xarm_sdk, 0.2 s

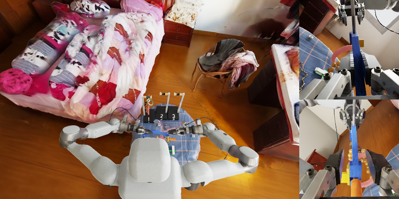R 337 -142 281, -8 99 -12, 70 -3 -72, 35. L 335 -3 272, -18 -97 -14, -70 3 72, 10. Camera -100 -13 1442, 53 2 -84, 2 -100 -1
right.set_servo_cartesian([336.9, -141.7, 281.0, -99.5, -43.3, 11.3])
right.set_gripper_position(298)
left.set_servo_cartesian([335.2, -3.1, 272.0, 100.8, -43.2, -17.7])
left.set_gripper_position(85)

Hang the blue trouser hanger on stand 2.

right.set_servo_cartesian([341.8, -139.2, 280.1, -99.9, -44.0, 12.2])
right.set_gripper_position(305)
left.set_servo_cartesian([338.0, -2.4, 272.1, 100.5, -44.1, -17.2])
left.set_gripper_position(0)
